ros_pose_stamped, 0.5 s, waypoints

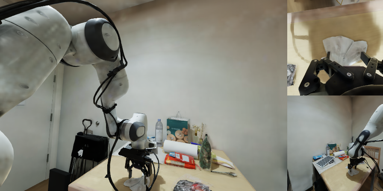R 555 -48 24, -3 0 -100, 11 99 -1, 88. Camera -28 -294 422, 93 36 8, 36 -93 3
pose: {position: {x: 0.5555, y: -0.0475, z: 0.0242}, orientation: {x: -0.055, y: -0.998, z: 0.003, w: 0.013}}
gripper: {position: 0.0876}

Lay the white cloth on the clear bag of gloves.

pose: {position: {x: 0.5634, y: -0.0458, z: 0.0006}, orientation: {x: -0.059, y: -0.998, z: -0.001, w: 0.002}}
